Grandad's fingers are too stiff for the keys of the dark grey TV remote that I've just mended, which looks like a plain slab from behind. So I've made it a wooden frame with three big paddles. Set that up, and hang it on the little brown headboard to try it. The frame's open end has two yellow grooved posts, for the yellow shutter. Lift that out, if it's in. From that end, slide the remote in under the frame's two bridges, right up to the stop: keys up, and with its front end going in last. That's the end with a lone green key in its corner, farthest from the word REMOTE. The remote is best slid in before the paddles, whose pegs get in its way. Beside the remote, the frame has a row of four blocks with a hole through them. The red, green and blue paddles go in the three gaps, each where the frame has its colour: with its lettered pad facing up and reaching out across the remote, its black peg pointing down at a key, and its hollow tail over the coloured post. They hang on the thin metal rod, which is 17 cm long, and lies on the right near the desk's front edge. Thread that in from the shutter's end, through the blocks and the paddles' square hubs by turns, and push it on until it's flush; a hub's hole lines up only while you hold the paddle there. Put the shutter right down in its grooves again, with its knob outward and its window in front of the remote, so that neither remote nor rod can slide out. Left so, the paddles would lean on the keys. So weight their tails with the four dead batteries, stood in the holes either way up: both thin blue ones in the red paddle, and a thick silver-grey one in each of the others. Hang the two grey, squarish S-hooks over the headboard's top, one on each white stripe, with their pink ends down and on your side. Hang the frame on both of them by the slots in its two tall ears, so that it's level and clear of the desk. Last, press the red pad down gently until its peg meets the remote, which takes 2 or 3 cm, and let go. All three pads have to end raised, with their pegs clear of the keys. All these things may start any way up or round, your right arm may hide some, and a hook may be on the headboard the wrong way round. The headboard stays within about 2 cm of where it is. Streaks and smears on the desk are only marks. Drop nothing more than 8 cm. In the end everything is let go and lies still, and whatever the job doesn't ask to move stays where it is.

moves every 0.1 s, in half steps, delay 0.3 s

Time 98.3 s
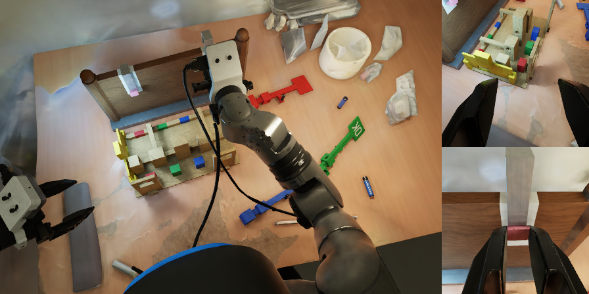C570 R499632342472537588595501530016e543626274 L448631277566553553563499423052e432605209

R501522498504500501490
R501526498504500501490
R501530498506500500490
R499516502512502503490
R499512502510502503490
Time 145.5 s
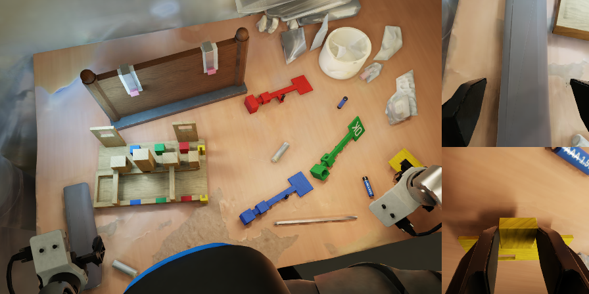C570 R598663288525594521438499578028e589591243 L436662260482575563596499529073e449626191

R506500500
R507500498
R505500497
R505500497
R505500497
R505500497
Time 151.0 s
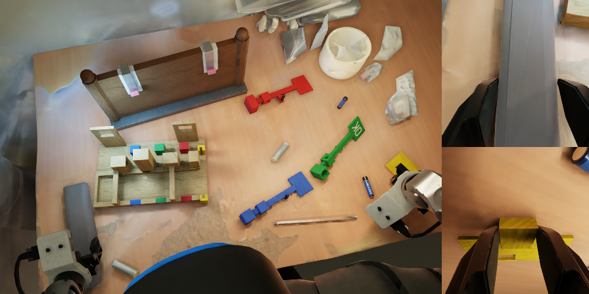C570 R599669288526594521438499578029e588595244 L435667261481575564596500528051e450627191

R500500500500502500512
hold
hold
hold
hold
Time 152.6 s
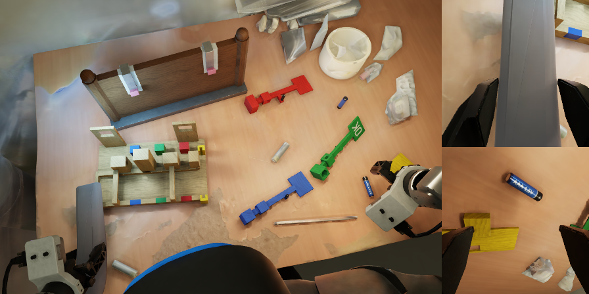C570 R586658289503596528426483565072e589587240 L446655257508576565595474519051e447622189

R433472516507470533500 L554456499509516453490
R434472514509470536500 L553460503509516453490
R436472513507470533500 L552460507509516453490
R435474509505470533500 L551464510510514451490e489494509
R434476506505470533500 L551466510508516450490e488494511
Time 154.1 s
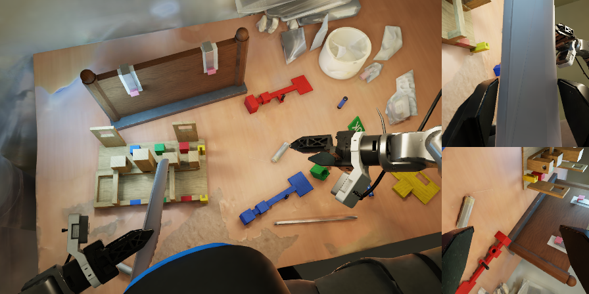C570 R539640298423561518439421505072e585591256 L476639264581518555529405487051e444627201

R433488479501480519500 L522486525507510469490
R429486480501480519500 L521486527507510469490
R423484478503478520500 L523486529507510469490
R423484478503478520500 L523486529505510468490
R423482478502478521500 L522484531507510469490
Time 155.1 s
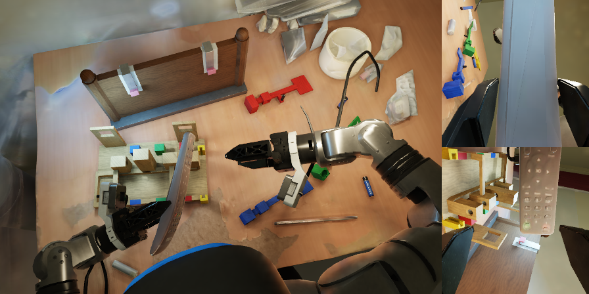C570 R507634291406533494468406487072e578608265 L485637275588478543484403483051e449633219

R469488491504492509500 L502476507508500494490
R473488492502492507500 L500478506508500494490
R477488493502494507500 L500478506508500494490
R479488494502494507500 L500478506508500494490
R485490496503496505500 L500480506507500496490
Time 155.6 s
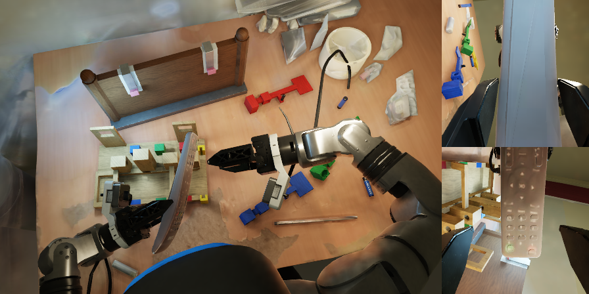C570 R500633290405528488474405484072e574610268 L486638275588478542484403484051e448632220

R484488498503496505500 L500480506507500496490
R486488498503496505500 L500480506505500495490
R484488498502494507500 L500480506505500495490
R486488498503496505500 L500480506507500496490
R491488495501496504500 L500478506508500494490
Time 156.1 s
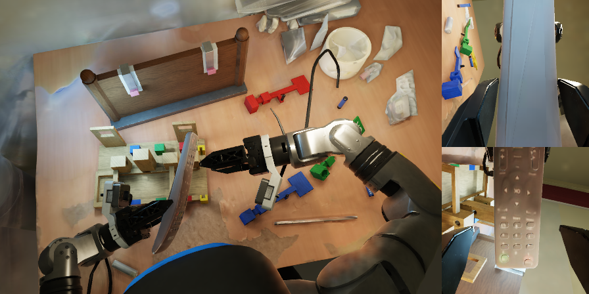C570 R497633289404525486477404482072e572612269 L486638275588478542483403484051e448632220

R495490496 L500478506508500494490
R495488496 L500478506507500496490
R495488496 L500480506507500496490
R495488496 L500480506507500496490
R495486496501496504500 L500478506508500494490
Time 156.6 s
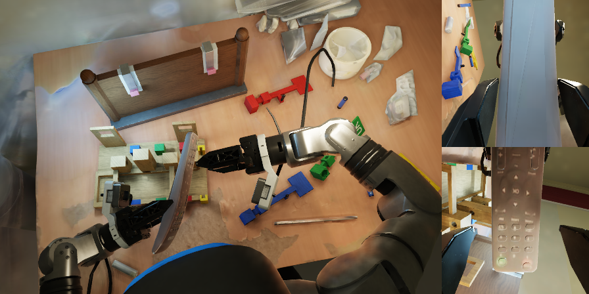C570 R496633289404525485478404482072e571613270 L486638275588478542483403484051e448632220

R495486496 L500478506508500494490
R495488496 L500478506507500496490
R495488496 L500480506507500496490
R495488496 L500480506507500496490
R495488496 L500478506508500494490
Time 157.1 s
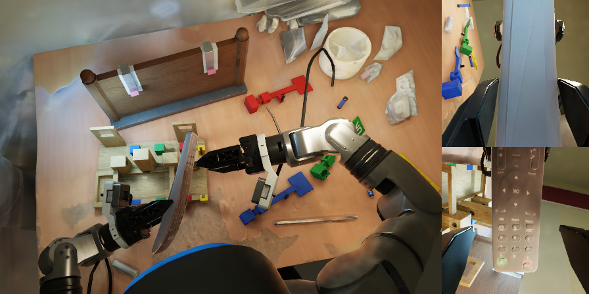C570 R496633289404525485478404482072e571613270 L486638275588478542483403484051e448632220

R495488496 L500478506508500494490
R495488496 L500480506507500496490
R495488496 L500480506507500496490
R495488496 L500480506507500496490
R495488496 L500480506507500496490
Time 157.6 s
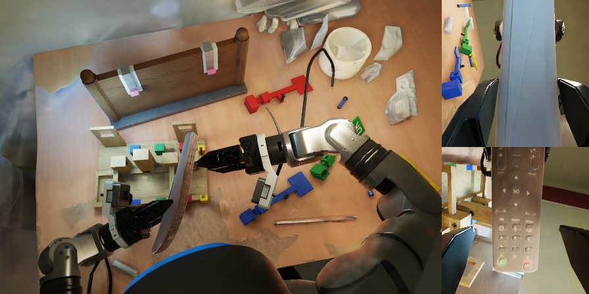C570 R496633289404525485478404482072e571613270 L486638275588478542483403484051e448632220

R497490497 L500480506507500496490
R497492497 L500480506507500496490
R497494497 L501482504505500495490
R498494499 L501486502
R498494499 L499492502
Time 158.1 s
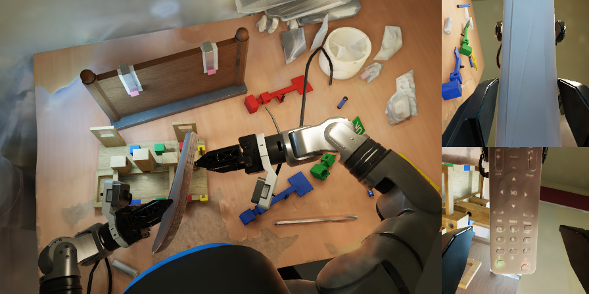C570 R495632289404524484479404481072e571613270 L486637276588477542483403483051e448632220

R498494499 L499494502
R498496499 L499496502
R498496499 L499496502
L499496502
L499496502
L499496502
L499496502
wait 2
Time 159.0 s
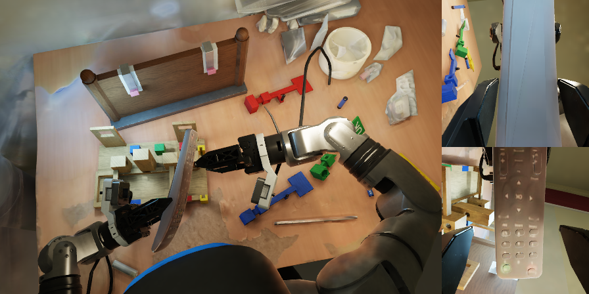C570 R495632289404523484480404481072e571613270 L486636276588475542482403482051e448632220

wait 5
R486500498
R472502496
R470502496
R476504495
R480504496501498498500
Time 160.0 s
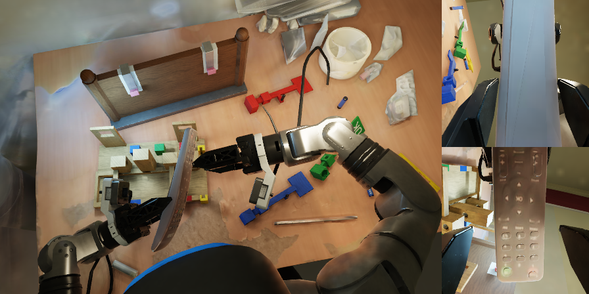C570 R494631288404523484480404481072e570613271 L486635276587475542481404481051e448632220

R482504497
R486506498
R490508499
R491506502
R489506501
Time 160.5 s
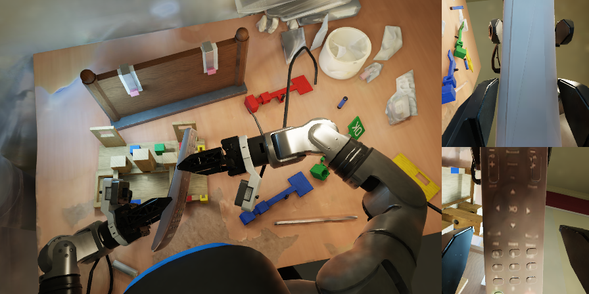C570 R488632287404523482481404480072e567615272 L486635276587475542481404481051e448632220

R490506499
R492506500
R496504501
hold
R499502502500500500460
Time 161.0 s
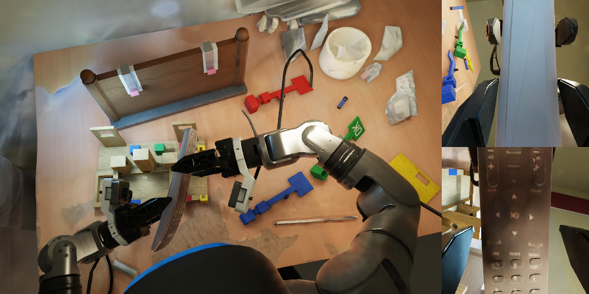C570 R486632287404523483480404481072e565616273 L486635276587475542481404481051e448632220

R500502500500500500460
R500502500500500500460
R500500500500500500460
R500500500500500500460
R500500500500500500460
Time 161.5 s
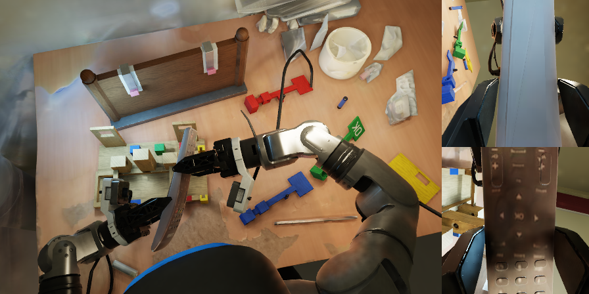C570 R486633287404523483480404481050e565617273 L486635276587474542481404481051e448632221

hold
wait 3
L500502500500500500514
L500502500500500500513
L500502500500500500511
hold
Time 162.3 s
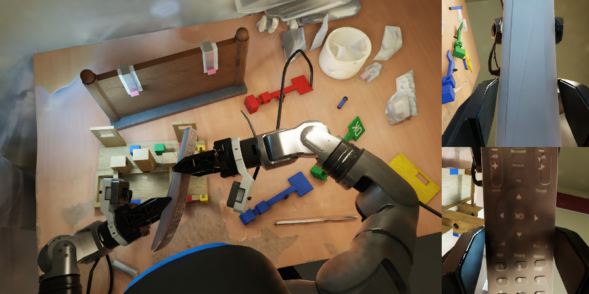C570 R486633287404523483480404481050e565617273 L486635276587474542481404481052e448632221

hold
hold
hold
R510506501489510495490 L486506492
R520514502479520488490 L469510485
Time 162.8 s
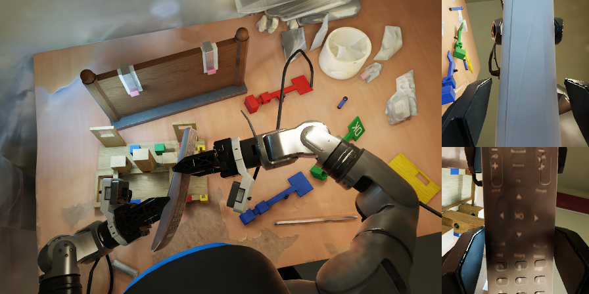C570 R486633287404524483480404481050e566616272 L486635276587474542481404481063e448632220

R526516503471526484490 L449514475501496511500
R524512505469526483490 L436514469503492518500
R525510507469526483490 L442504469507486527500
R526512505469528483490 L454496472509482534500
R526514505469528483490 L460484478514480539500
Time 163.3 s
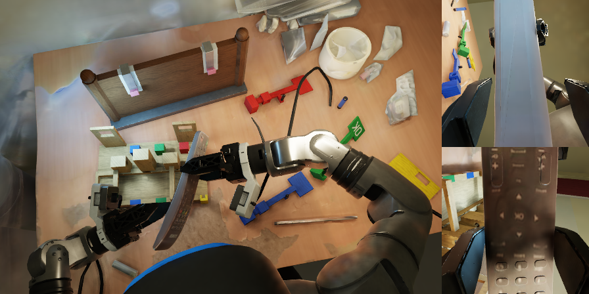C570 R490637287405531492469405499050e570616269 L478637272587478543486403480063e445629217

R526514505469528483490 L459476484516480540500
R526516503469528483490 L458476486516478540500
R528516504469528483490 L459478484516478540500
R528516504469526483490 L457476484518478540500
R528518504469526483490 L456476485517478542500
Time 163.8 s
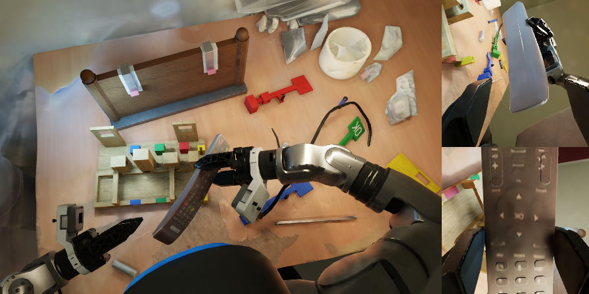C570 R496640288409542502460412526050e575613265 L470638267585498553514404475063e441624206

R529518502470528481490 L456476485517478542500
R529520502468528481490 L454476485517478542500
R530520502468528481490 L454476485517478542500
R530520502468526481490 L452478486514478546500
R533522501470526481490 L451480484514478548500
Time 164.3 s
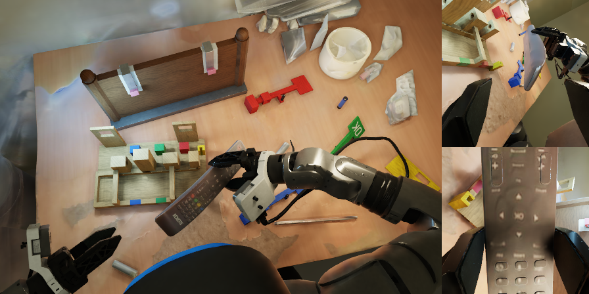C570 R502645289418557509457430557050e579610262 L460635261572518567548417472063e442618193

R531520501470526481490 L451480484514478548500
R533522501468528481490e503482505 L451482482514478546500
R533522501469528479490 L449482481512478547500
R531524501469526479490 L450484479512478547500
R532524497466526480490 L450486479512476547500
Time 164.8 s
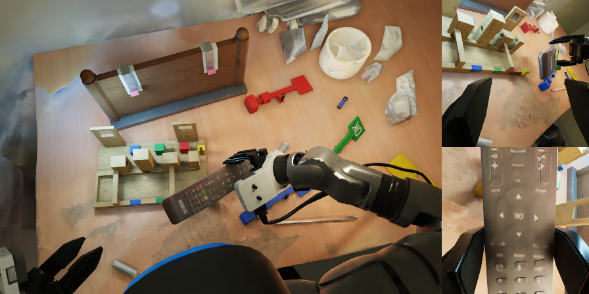C570 R509649289429570510464452580050e580607262 L452632257553530579574438475063e447615183

R534524499468526481490 L450486478510476546500
R534524499469526479490 L450486478509476548500
R530520502473526480490 L452488478508478546500
R529520502474524482490 L458490480506482539500
R528520497477518485490 L464492481503484532500
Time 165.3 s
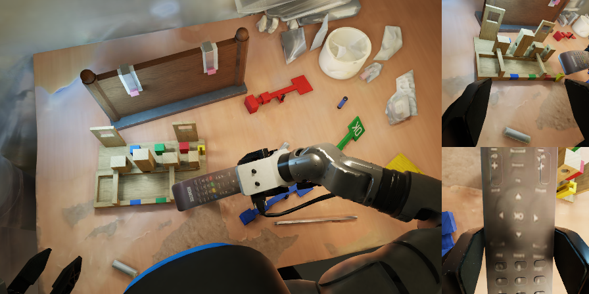C570 R515653289441581505476477594050e579605264 L443629253528535589593466484063e454615177

R519512499486512490490 L475496485500490521500
R516510501490508493490 L479498486499492516500
R514508502491508493490 L480498488499492516500
R512508503491508493490 L481500486499490516500
R512508503491508493490 L483500487500490515500
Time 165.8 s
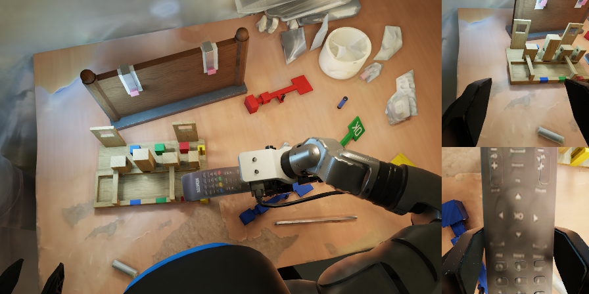C570 R519656289449586500488493599050e578606266 L437627251513535593599486492063e459617174

R512508501491508493490 L481500486498492514500
R512508501491508493490 L480500488498492514500e509488490
R512508501491506493490 L481500486498492514500
R510506503495504495490 L484502489497492510500
R508504502 L490504491496494505500
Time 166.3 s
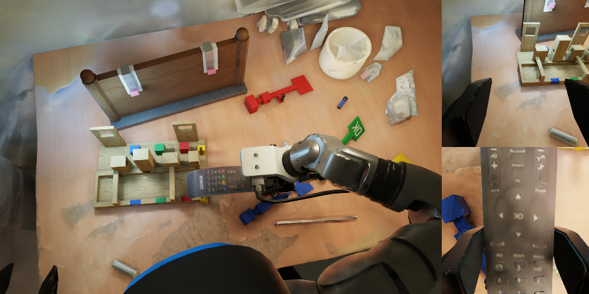C570 R521657289452588497493499600050e578606266 L435626249507533594600494495063e461617173

R504502501 L494506492495496503500
L494506492495498503500
L494506492495498503500
L494506492495498503500
L492506491495496503500
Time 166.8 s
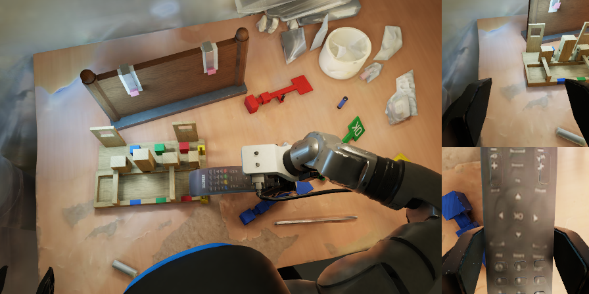C570 R522658289454589496495503600050e577606267 L434625249503532595600498497063e462617172

L492506491495496503500
L494506492496496501500
L494506492496496501500
L494506492
L496506493
L496506493
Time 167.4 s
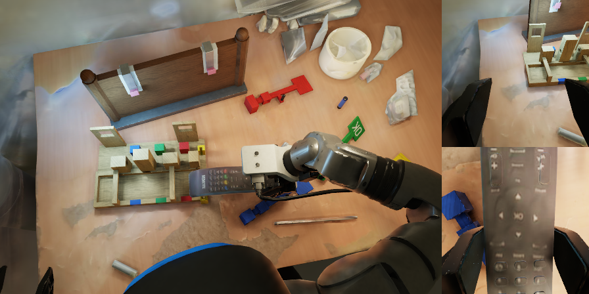C570 R522658289454589495495503600050e577606267 L434625249503532595600499497063e462617172

L496506493
L494506492496498501500
L494506492496498501500
L493504494
L495504495
L495504495
L495504495
L495504495
L495504495
L495504495
L495504495
L497502497
hold
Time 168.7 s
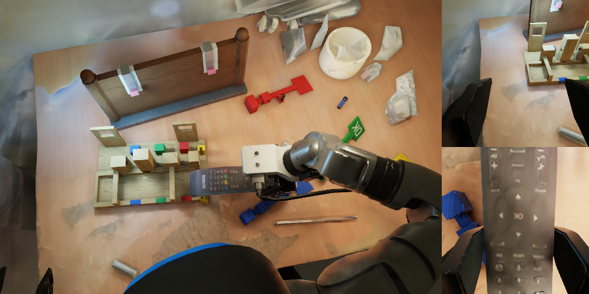C570 R522658289454589495495503600050e577606267 L433626248502533595600498498063e462616172

hold
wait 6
R493510510
R488520521499500496490
R484530518
R490536507
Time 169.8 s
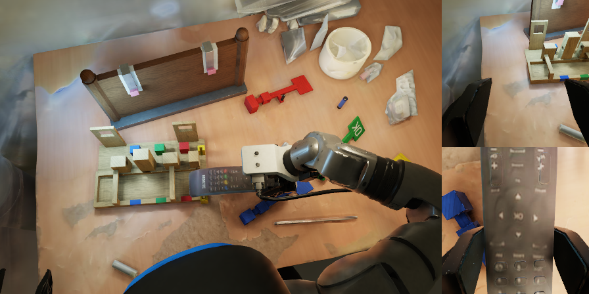C570 R522658289454589495495503600050e577607267 L433626248502534594600499498063e462616172

R492540500
R489536501
R487528502
R485522502
R469512499
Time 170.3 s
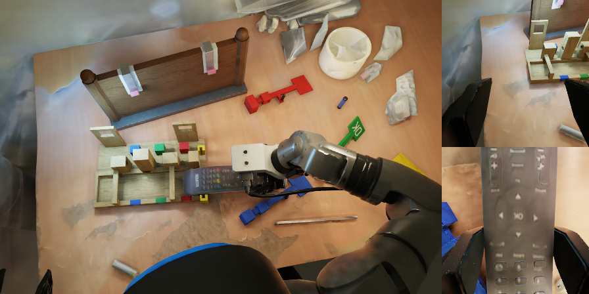C570 R518664291455589494495504600050e572611270 L433626248502534594600499498063e462616172

R457506498
R471502498
R478502498
R474502497
R470502498
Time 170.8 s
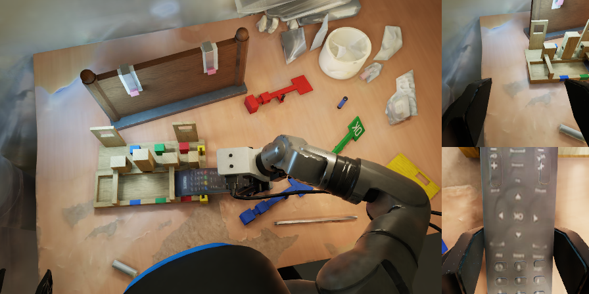C570 R510667291455589494494504600050e567616272 L433626248502534594600499498063e462616172

R484502499
R488502499
R485502500
R484502499
R487500501
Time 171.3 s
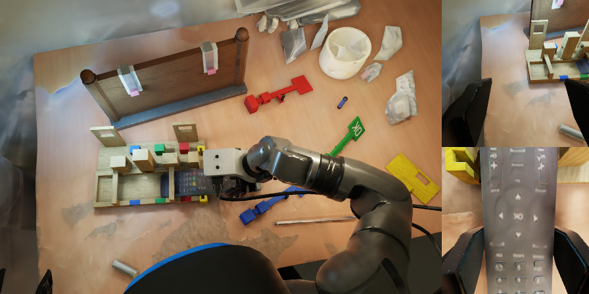C570 R506667291455589494495504600050e563618274 L433626248502534594600499498063e462616172

R490500499
R490500499
R488500499
R487500501
R494500500
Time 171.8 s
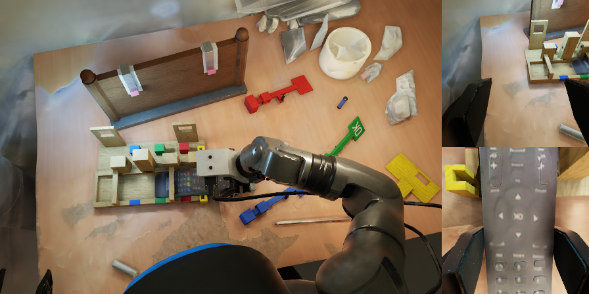C570 R503668291456589494495504600050e560619275 L433626248502534594600499498063e462616172

hold
hold
hold
R499500502502500499514
R499500502502500499513
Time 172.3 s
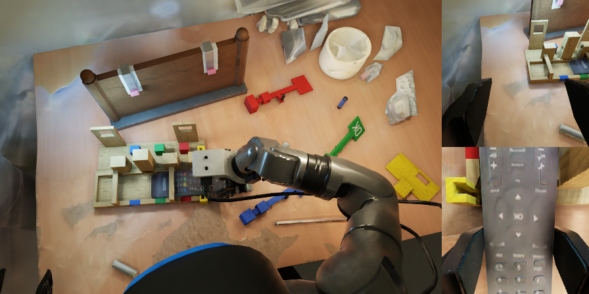C570 R501668290456589494495504600050e559619275 L433626248502534594600499498063e462616172

R500500500502500501511
R496498499
R496498499
hold
R502482501
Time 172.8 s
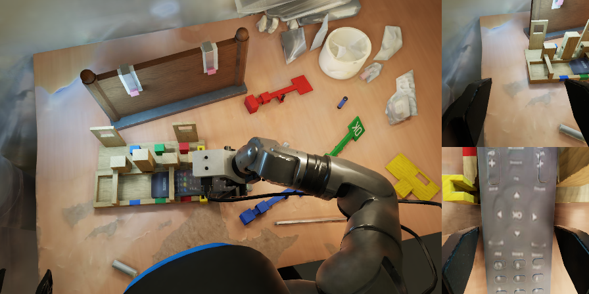C570 R502668291456590495495503600062e559619275 L433626248502534594600499498063e462616172

R508468500
R515444500
R517430499
R535422500498500499500
R554422499
R566456500498498499460
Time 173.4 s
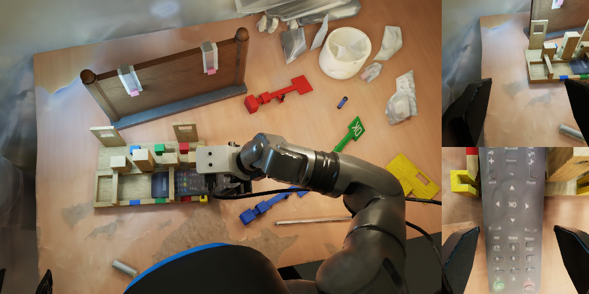C570 R504662292457590497495501600062e561616275 L433626248502534594600499498063e462616172

R569490499498496499460
R560508500499496502460
R536526506501496504471
R515538506501498504484
R508544509
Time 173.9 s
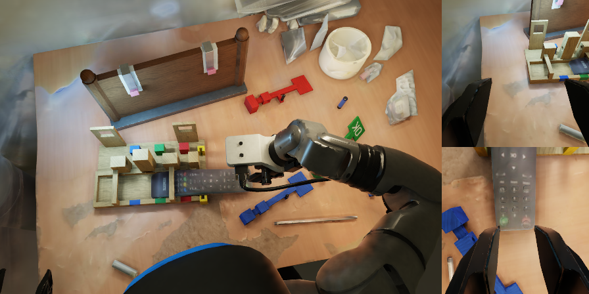C570 R519654292460591495496503600022e571608273 L433626248502534594600499498063e462616172

R510542503
R507536504
R506528502
R506524502
R504516499
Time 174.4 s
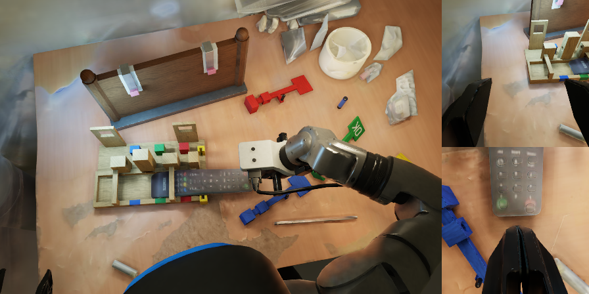C570 R522661292458591494494504600000e575609269 L433626248502534594600499498063e462616172

R502514499
R502514499
R502514499
R504514499
R504514499
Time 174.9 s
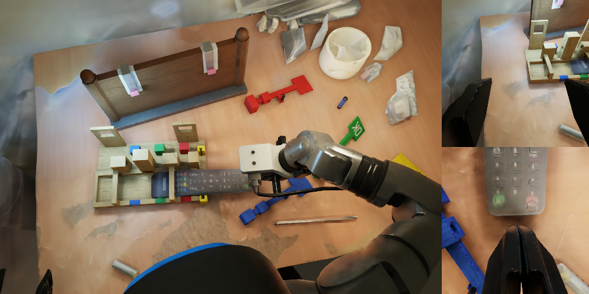C570 R523666292458591495494503600000e574611268 L433626248502534594600499498063e462616172

R502514499
R502510499
R502506499
R502504499
hold
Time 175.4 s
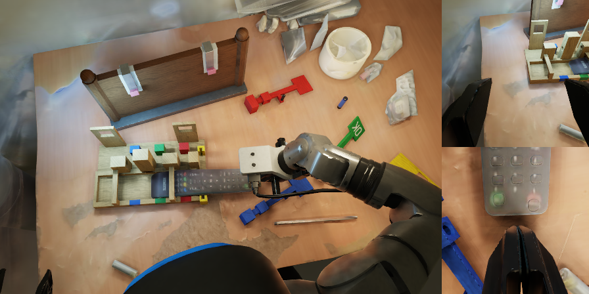C570 R523668292458591495494503600000e574612268 L433626248502534594600499498063e462616172

hold
R494502498
R484502498
R476502497
R473500499
R466500496
